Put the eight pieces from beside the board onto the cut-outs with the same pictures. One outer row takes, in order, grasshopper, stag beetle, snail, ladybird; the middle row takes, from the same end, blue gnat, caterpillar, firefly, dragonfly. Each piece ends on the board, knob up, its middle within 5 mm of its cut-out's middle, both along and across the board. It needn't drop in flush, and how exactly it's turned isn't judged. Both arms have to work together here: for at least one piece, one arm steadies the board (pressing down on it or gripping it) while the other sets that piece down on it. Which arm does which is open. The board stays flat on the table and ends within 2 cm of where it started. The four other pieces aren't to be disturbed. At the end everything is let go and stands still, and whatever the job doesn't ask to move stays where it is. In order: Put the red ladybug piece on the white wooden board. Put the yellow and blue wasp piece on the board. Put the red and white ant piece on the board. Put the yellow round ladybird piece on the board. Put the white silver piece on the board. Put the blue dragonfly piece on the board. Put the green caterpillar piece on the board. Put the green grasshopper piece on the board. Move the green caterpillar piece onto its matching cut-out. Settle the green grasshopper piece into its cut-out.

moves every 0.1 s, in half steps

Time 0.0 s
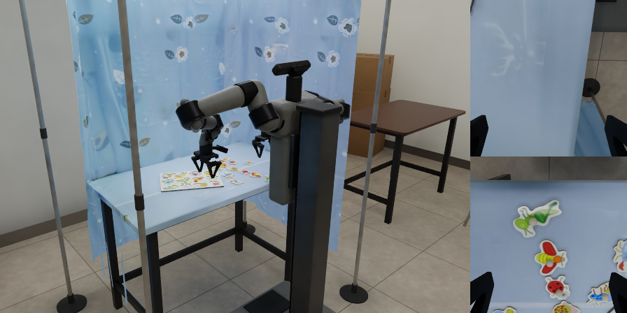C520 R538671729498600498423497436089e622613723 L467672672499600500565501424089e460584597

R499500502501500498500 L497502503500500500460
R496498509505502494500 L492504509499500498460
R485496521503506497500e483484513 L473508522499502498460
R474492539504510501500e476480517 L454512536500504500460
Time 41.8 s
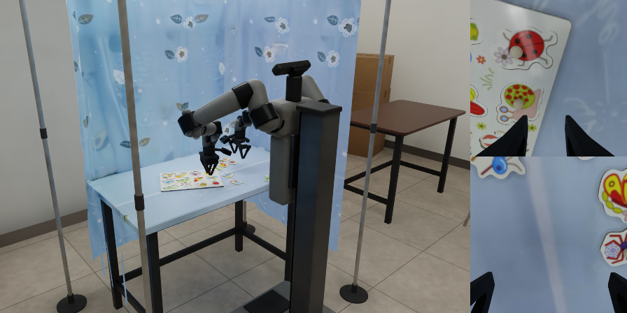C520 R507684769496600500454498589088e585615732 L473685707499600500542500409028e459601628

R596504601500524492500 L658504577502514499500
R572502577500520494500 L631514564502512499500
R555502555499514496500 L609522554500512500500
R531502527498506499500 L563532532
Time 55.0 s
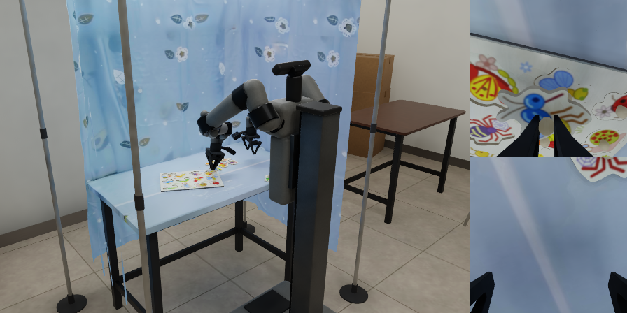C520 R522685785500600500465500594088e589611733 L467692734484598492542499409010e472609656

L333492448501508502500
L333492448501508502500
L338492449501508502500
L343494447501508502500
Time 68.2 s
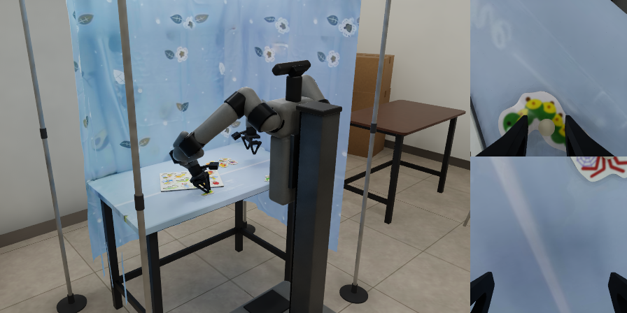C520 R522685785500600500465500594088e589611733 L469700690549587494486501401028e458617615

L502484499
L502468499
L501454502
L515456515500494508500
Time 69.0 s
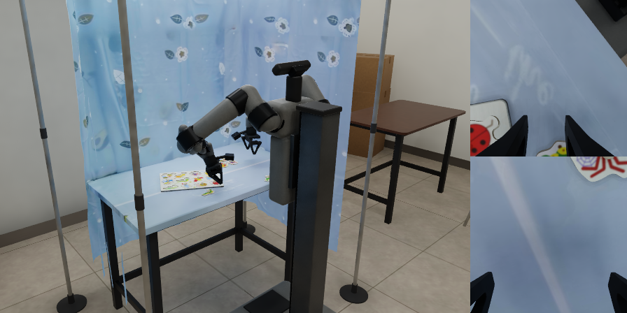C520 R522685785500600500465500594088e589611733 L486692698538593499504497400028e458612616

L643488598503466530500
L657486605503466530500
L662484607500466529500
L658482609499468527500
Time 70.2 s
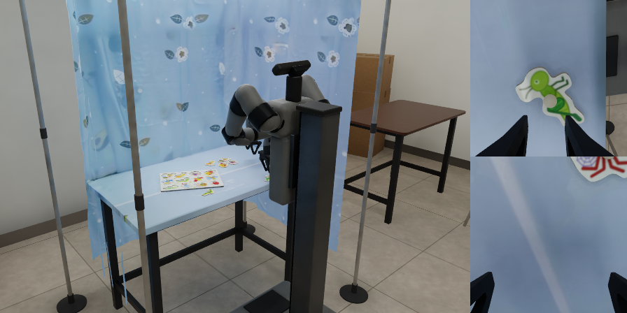C520 R522685785500600500465500594088e589611733 L541694733500600500550500413028e497624670

L501514504
L502508506
L501504504
L501500504e499492504
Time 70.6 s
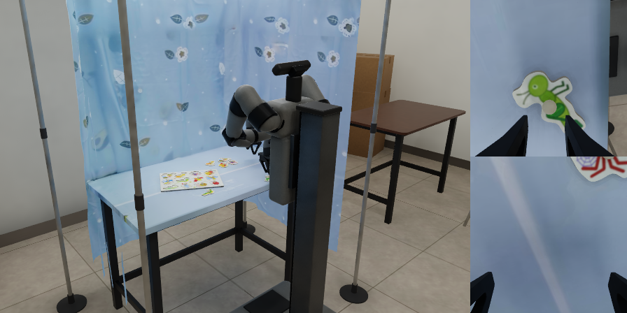C520 R522685785500600500465500594088e589611733 L541696732500600500550500413028e498625670

L501500504e499492504
L501498504
L500496506
hold
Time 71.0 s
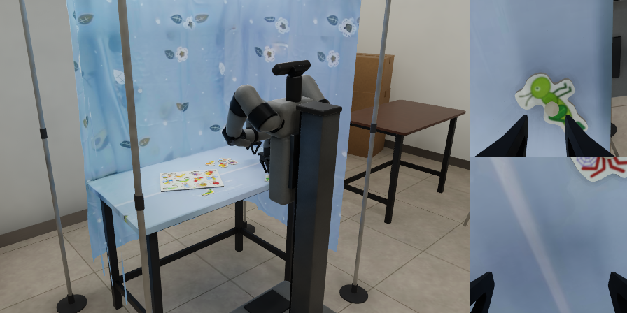C520 R522685785500600500465500594088e589611733 L541696733499600501550501413028e498625670

hold
hold
hold
hold
hold
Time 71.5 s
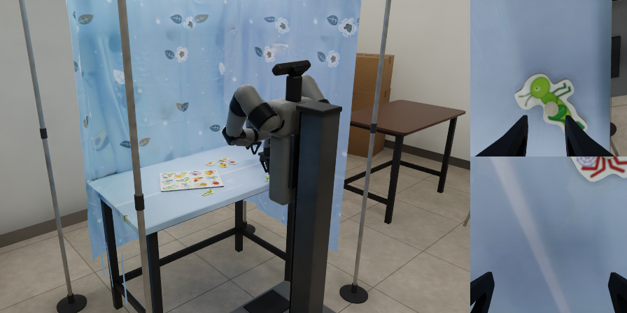C520 R522685785500600500465500594088e589611733 L541696733499600500550501413028e498625670

hold
hold
L501512498
L503524495
L504528493
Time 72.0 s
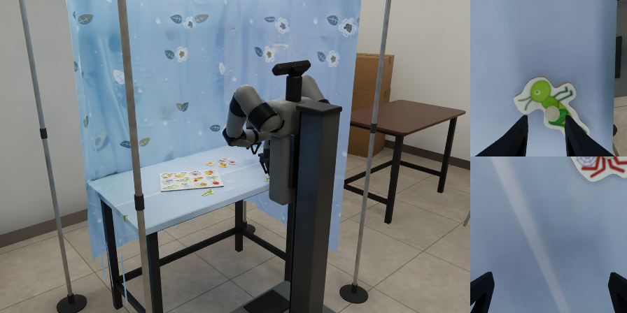C520 R522685785500600500465500594088e589611733 L541698733499600500550501413028e498626670

L504526493
L503518497
L500514500
L500506500
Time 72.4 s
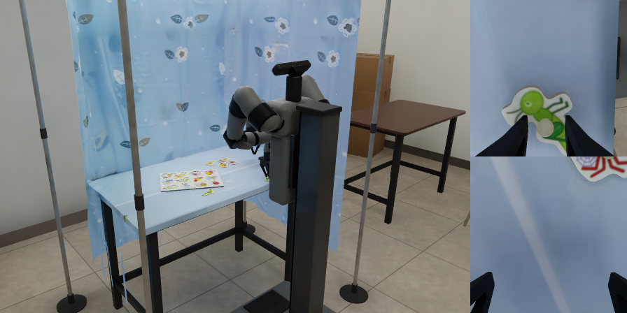C520 R522685785500600500465500594088e589611733 L542701732500600500550500413028e499628669

hold
hold
hold
hold
L500502500500500500479
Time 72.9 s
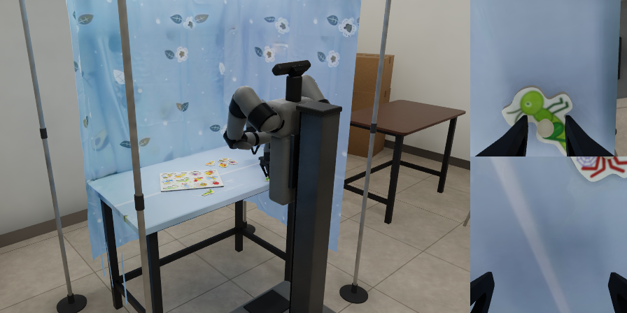C520 R522685785500600500465500594088e589611733 L542701732500600500550500413023e499628669

L500502500500500500479
L500500500500500500489
hold
hold
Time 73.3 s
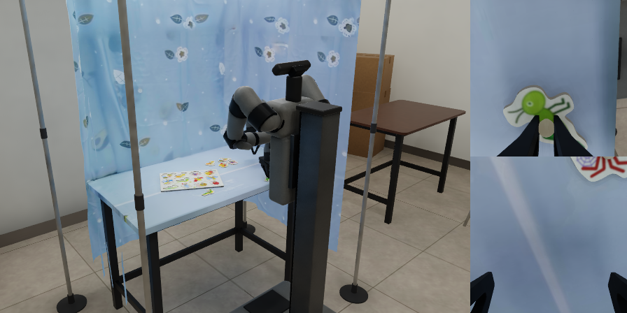C520 R522685785500600500465500594088e589611733 L542701732500600500550501413010e499628669

hold
L502492499
L502482499
L496468499
L493454498
L475456493498504499500
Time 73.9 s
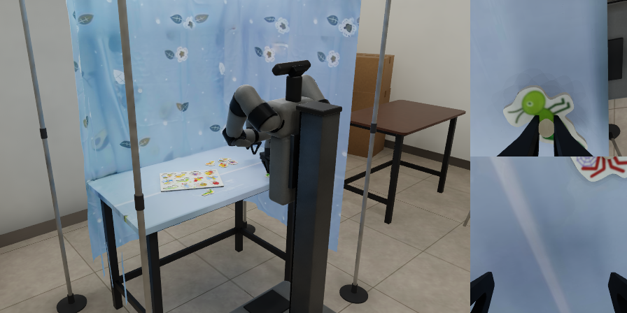C520 R522685785500600500465500594088e589611733 L542695733499600502548502412010e496624669

L452466485496506499500
L408478477496510501500
L385484471498516501500
L354494463497518503500
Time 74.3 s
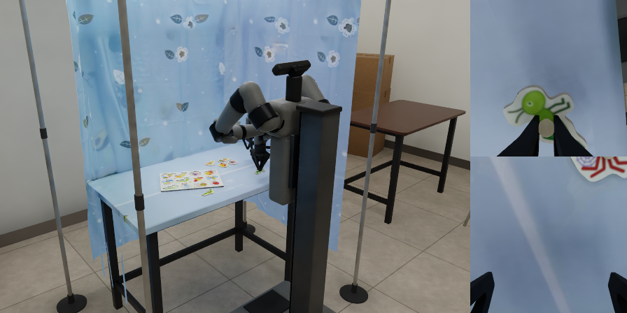C520 R522685785500600500465500594088e589611733 L527691729500600502537502407010e482618662

L338500457497520503500e398444415
L332500457496520501500
L330496459499520502500
L331494461499520502500
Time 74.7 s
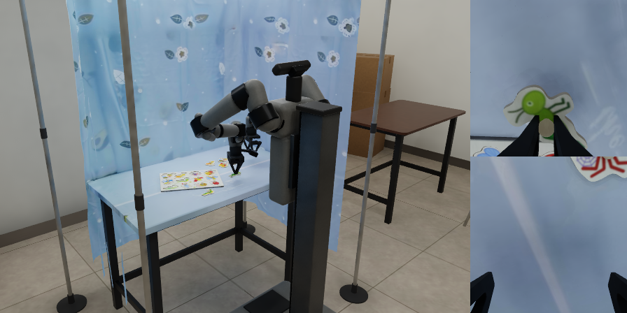C520 R522685785500600500465500594088e589611733 L496691720500600500520500402010e466608645

L336496458498522501500
L335494460500522500500
L332496457501520502500
L332494457501520502500
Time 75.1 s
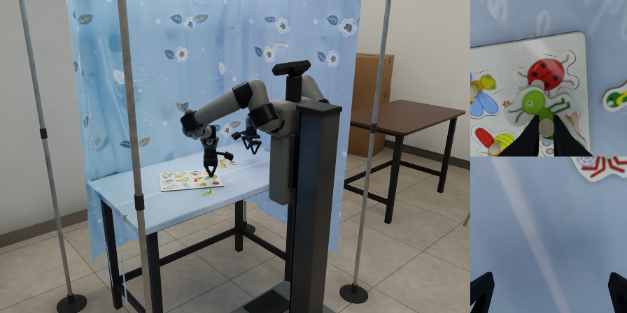C520 R522685785500600500465500594088e589611733 L467691712501600500502500400010e459601632

L337494462501522504500
L342492464501520504500
L350494464501520502500
L377498471500518500500
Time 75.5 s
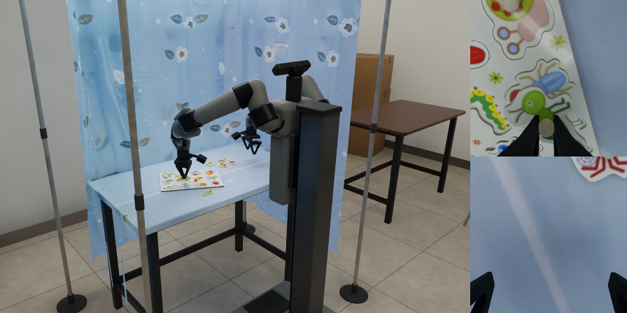C520 R522685785500600500465500594088e589611733 L435690704499600499486499401010e458599629

L404502476500514500500
L455504494502510499500
L482502509504506499500
L495508512
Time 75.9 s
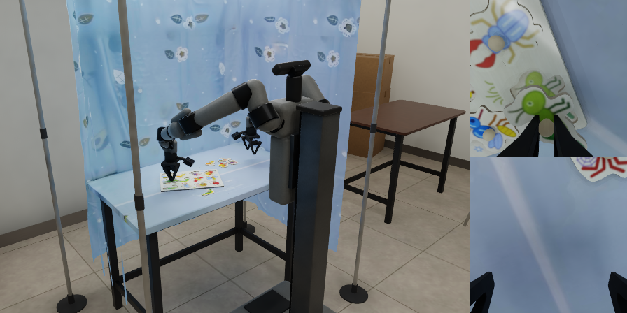C520 R522685785500600500465500594088e589611733 L424691702499600500480499402010e458601632

L496514507
L501516504
L502512506
L500502508
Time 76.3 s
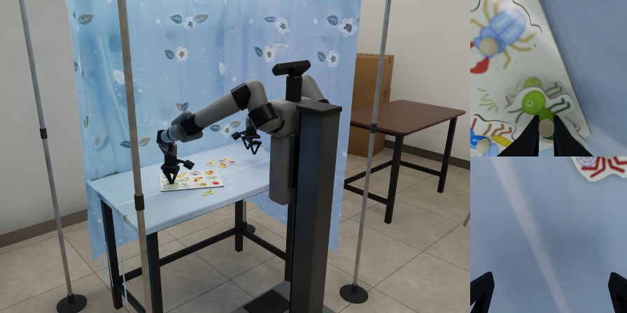C520 R522685785500600500465500594088e589611733 L424695701499600499480499402010e458603633

L498500509
L498498507
L500496506
L500494506
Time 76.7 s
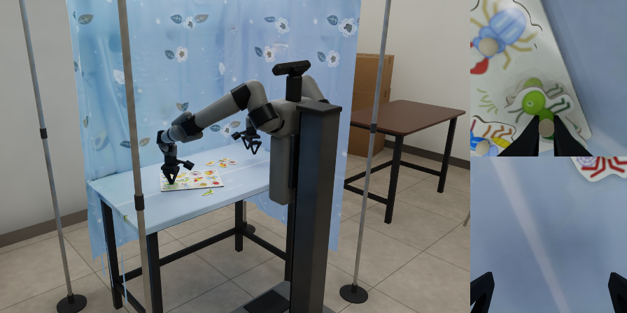C520 R522685785500600500465500594088e589611733 L424695702499600500480499402010e458604633

L498494507
L497494505
L500494506
L499496504
hold
L501498504
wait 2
L500504500500496500500
L498508501500492500500
L498514501498492501500
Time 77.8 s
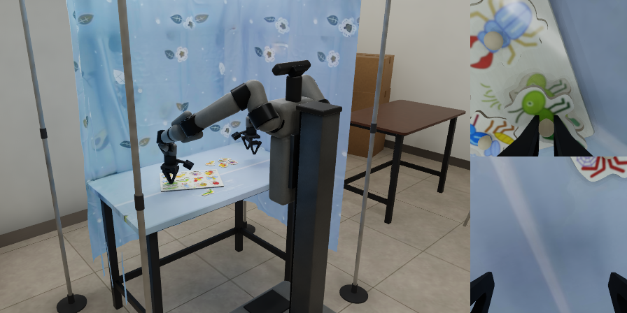C520 R522685785500600500465500594088e589611733 L424695702499600500482500402010e459604634

L502520499498494499500
L501520498
L497516497
L495512497
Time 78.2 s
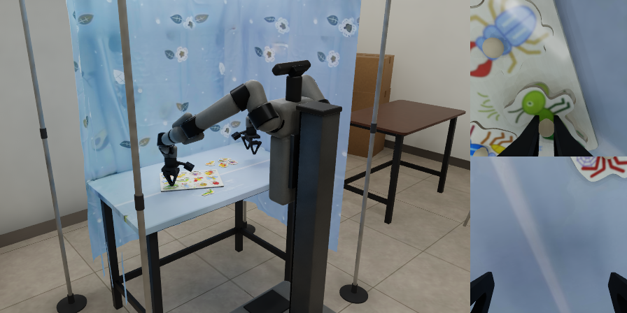C520 R522685785500600500465500594088e589611733 L424698703500600500484500401010e459606635

L498508499
L499506498501500502519
L497504497501500502519
L496504495498498501513
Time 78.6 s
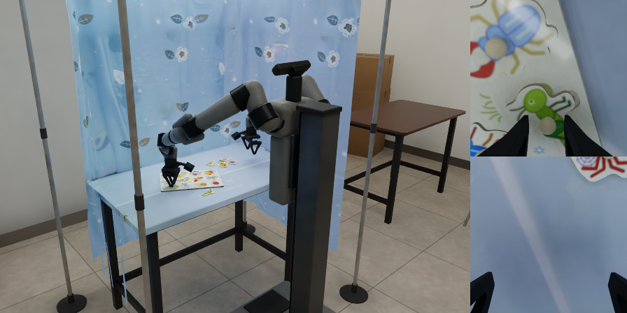C520 R522685785500600500465500594088e589611733 L424699703500600501484501401027e459606635

L496504495
L498502492
L499502496
hold
L498494499
L499486498
L501472498
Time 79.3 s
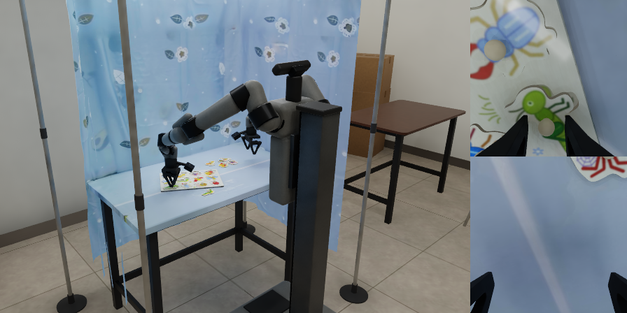C520 R522685785500600500465500594088e589611733 L425698703500600500485500401028e459605634

L503462497
L518460491501486502500
L537466483501472502500
L579476469500456500500
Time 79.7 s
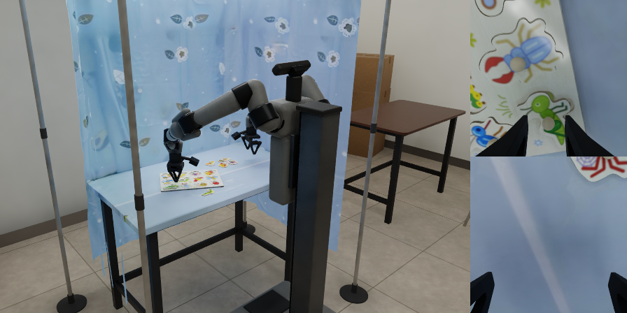C520 R522685785500600500465500594088e589611733 L432692702499600501499501400028e457600627

L600482459498440501500
L624488454498432499500
L628488459500428500500
L615494465502438499500
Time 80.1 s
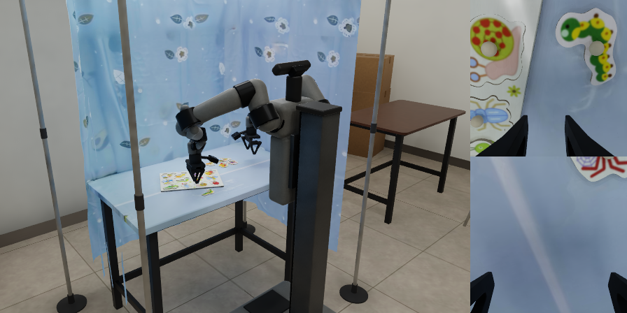C520 R522685785500600500465500594088e589611733 L457690694499600500545500410028e457595618

L599500469502448499500
L560506478500466500500
L540512486499482498500
L517516495499492498500
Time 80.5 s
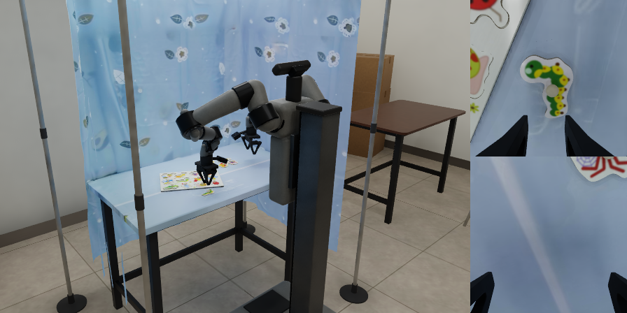C520 R522685785500600500465500594088e589611733 L467692690498600500563501423028e457598617

L510522497
L507518504
L501514504
L499508504
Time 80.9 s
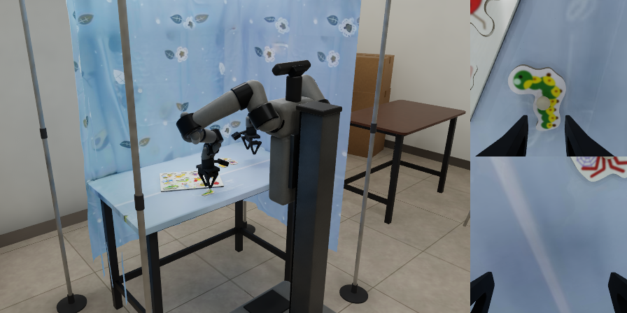C520 R522685785500600500465500594088e589611733 L468695689500600499564499423028e457601618

L501506504
L502502506
L502500506
L500498506
L499498504
L499498504
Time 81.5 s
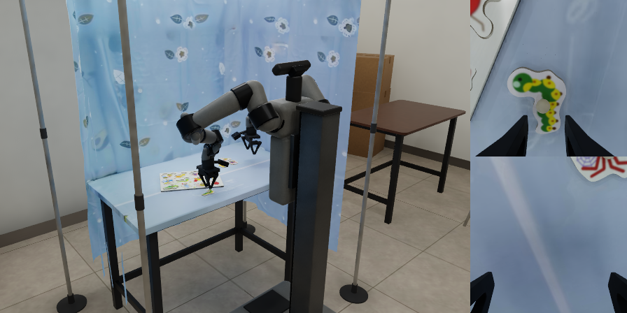C520 R522685785500600500465500594088e589611733 L469695689500600499564499423028e457601618

hold
hold
L499512504
L501524504
L502530501
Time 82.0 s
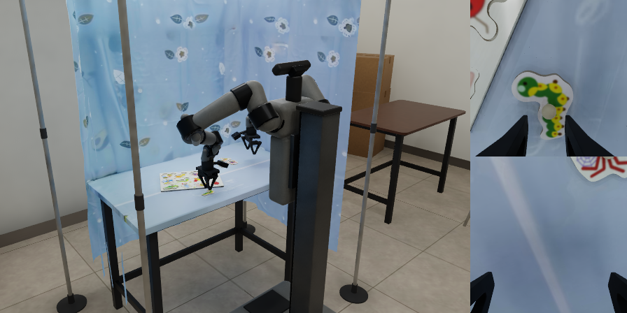C520 R522685785500600500465500594088e589611733 L468698690500600500564500423028e458603619

L504528501
L502520499
L502512499
L500506500500502500479
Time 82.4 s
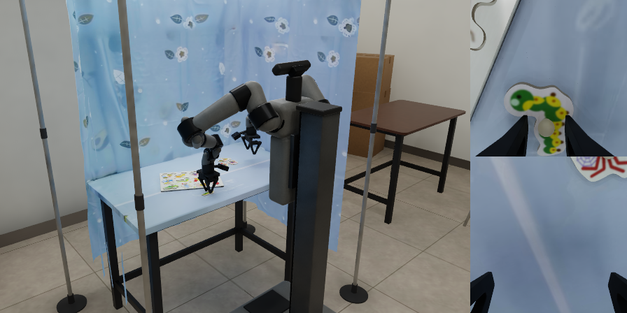C520 R522685785500600500465500594088e589611733 L468701690500600500564500423023e458605620

L501502502500502500479
L502502499500500500490
hold
hold
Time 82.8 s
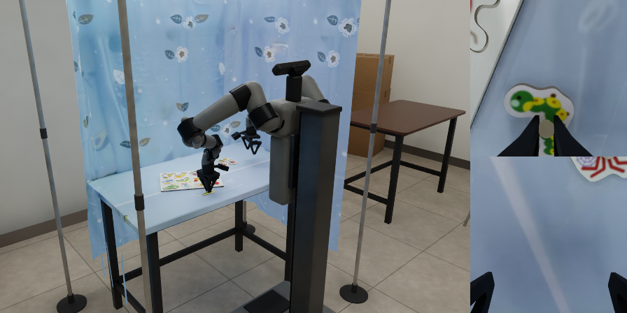C520 R522685785500600500465500594088e589611733 L468701690500600500563500423010e458605620

hold
L501492498
L501484498
L496468499
L494454502
L475454514498506501500
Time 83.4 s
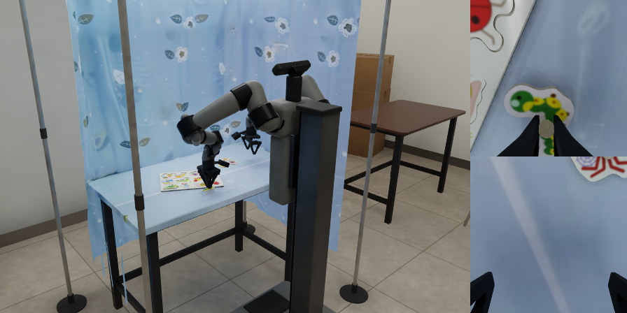C520 R522685785500600500465500594088e589611733 L469696692500600501562501421010e458602620

L462462528498512501500
L432470561499522502500
L412478586501530502500
L403482605501536502500
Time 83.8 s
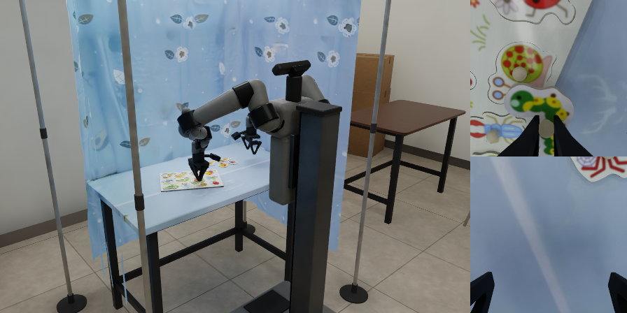C520 R522685785500600500465500594088e589611733 L454691704499600501548501412010e458599626

L404490607500538500500
L418496592498532499500
L439500578498528499500
L470510548498520499500
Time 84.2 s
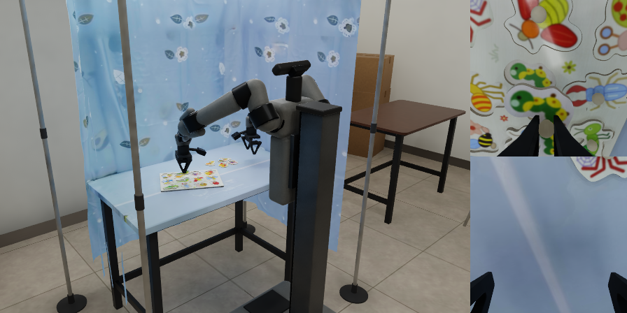C520 R522685785500600500465500594088e589611733 L436690722498600501529502404010e461603640

L491512527499512498500
L501514512499506498500
L499518502
L501518498
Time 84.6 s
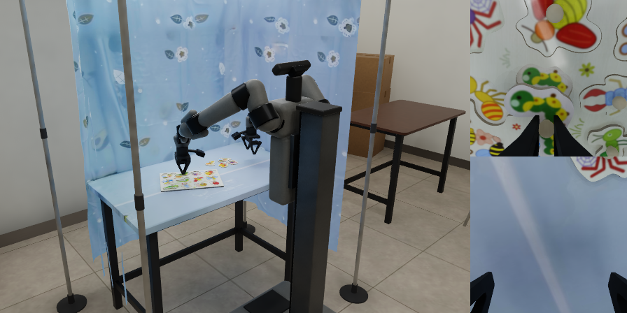C520 R522685785500600500465500594088e589611733 L436693724499600500526501403010e463605644

L502516499
L498508501
L499504502
hold
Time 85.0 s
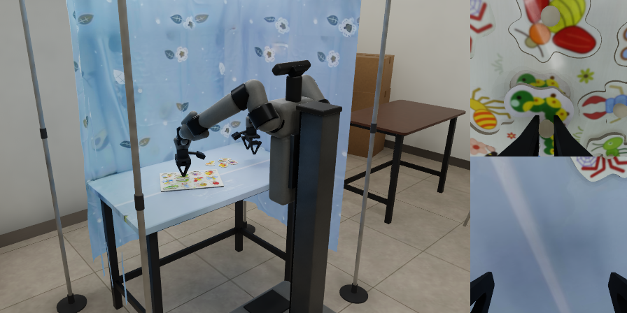C520 R522685785500600500465500594088e589611733 L436695724499600500526500403010e463607645

hold
hold
L498496501
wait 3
L500504500
L500508500
L498512501
L500518500
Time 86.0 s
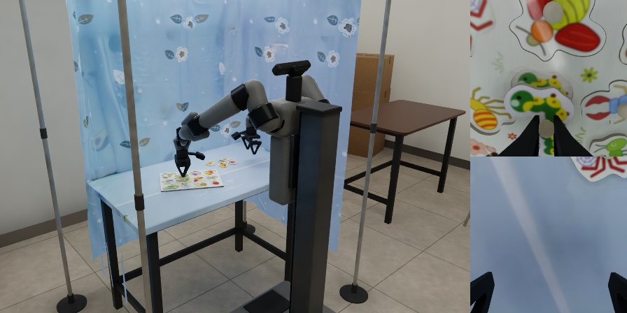C520 R522685785500600500465500594088e589611733 L435696724499600500526501403010e464607646

L504520501
L504518501
L504512501
L504508499
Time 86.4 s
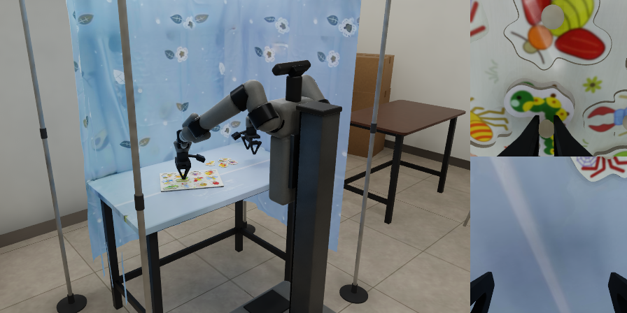C520 R522685785500600500465500594088e589611733 L436699724499600500526500403010e464609646

L502504499500500500519
L502502499500500500519
L502502499498500501513
hold
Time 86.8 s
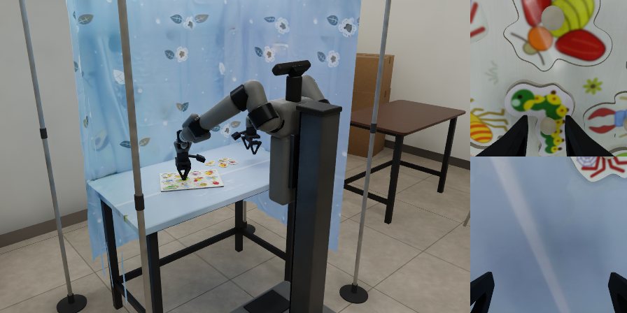C520 R522685785500600500465500594088e589611733 L436699724499600500525501403028e464609646

hold
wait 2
L499484498
L499466498
L500444500
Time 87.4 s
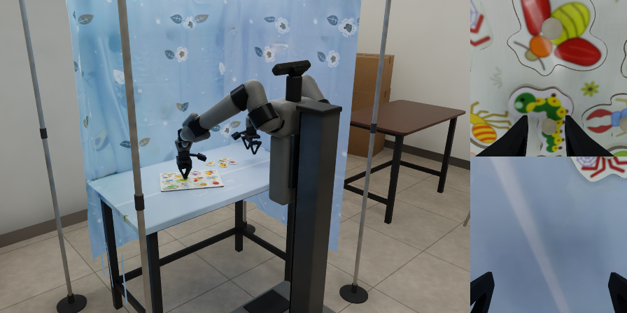C520 R522685785500600500465500594088e589611733 L437696724499600500524500403028e464607646

L494426500500496500500
L502420501500484500540
L514420504500472500540
L535424513499454498540
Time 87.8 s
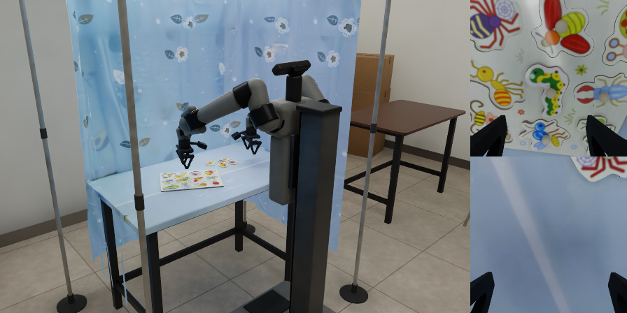C520 R522685785500600500465500594088e589611733 L439681726499600501539501408066e462600643

L545424518499440498530
L556432521499434498518
L561438524500432500507
L562448526499446498500
